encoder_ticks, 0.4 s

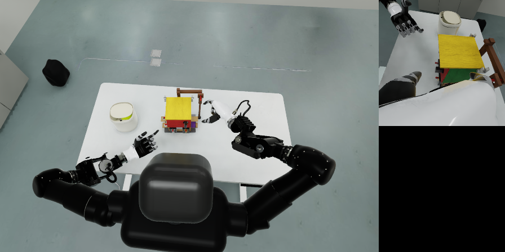R joints 132 -46 -39 117 -18 -21 -16, 432 -88 253, 13 79 -60, 98 -3 17, 75, tips -26 119 206, -28 204 208, -39 127 163, -60 130 156, -82 134 150. L joints -29 58 -13 -104 -43 -32 -6, 358 153 192, 54 -44 72, 49 -53 -69, 77, tips 27 98 188, 26 205 194, 37 127 148, 58 132 141, 79 136 135. Camera -81 -48 1099, 47 2 -88, 4 -100 -1
3553,1520,1600,3375,1843,1811,1867,75,-26,119,206,-28,204,208,-39,127,163,-60,130,156,-82,134,150,1717,2712,1896,870,1564,1682,1980,77,27,98,188,26,205,194,37,127,148,58,132,141,79,136,135

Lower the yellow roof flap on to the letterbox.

3557,1496,1605,3388,1830,1823,1852,80,-26,120,206,-28,204,208,-39,127,163,-60,130,156,-82,134,150,1720,2729,1897,859,1562,1682,1983,80,27,99,188,26,205,194,37,127,148,58,132,141,79,136,135
